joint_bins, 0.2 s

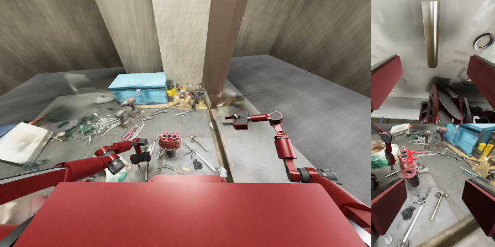R joints 136 -63 -99 -60 82 83 -66, 631 -297 528, 34 79 -50, 91 -41 -3, 63. L joints -122 -91 132 -12 -41 62 -22, 435 408 114, -36 -6 -93, 25 -97 -3, 75. Torso joints 219. Base. Camera 94 1 1114, 66 1 -75, 1 -100 -1

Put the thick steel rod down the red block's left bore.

134 127 127 132 131 135 124 170 125 128 127 128 127 134 129 201 118 128 128 128
